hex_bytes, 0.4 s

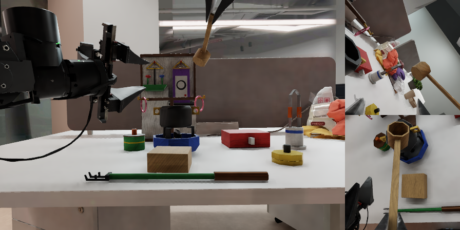R 70 -154 361, -30 71 64, 85 50 -16, 7. L -60 -66 426, 71 -13 69, 23 -88 -41, 50. Camera 118, 0 3 100, 100 2 0

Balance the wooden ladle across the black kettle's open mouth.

8357E2961797885717FFF87978D7578A16F3B0B6BB
